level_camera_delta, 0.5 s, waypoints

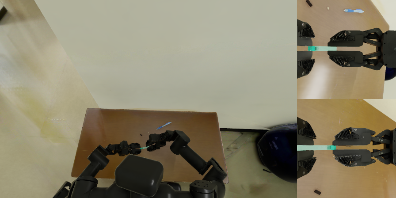R -22 1265 302, -63 77 -13, -20 0 98, 10. L -87 1265 288, 80 58 16, 20 0 -98, 9. Camera 1328, -1 87 49, 100 1 0

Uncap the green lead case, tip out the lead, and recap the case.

R499499500500500500490 L503500500500500500517
